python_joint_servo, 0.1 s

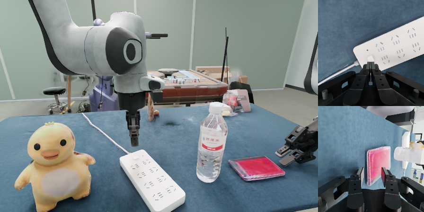R joints -23 30 -24 -135 44 103 49, 284 -388 36, -3 84 -55, -1 55 84, 34. L joints -33 0 6 -157 0 157 16, 351 68 93, 0 -1 -100, -100 -3 0, 1. Camera -99 56 358, 93 -13 -33, -14 -99 0
right.servo_j([-0.405, 0.529, -0.412, -2.348, 0.774, 1.794, 0.859])
right.gripper.move(0.034)
left.servo_j([-0.578, -0.007, 0.102, -2.748, -0.007, 2.742, 0.283])
left.gripper.move(0.001)

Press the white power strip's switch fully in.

right.servo_j([-0.406, 0.527, -0.413, -2.347, 0.771, 1.789, 0.859])
left.gripper.move(0.000)
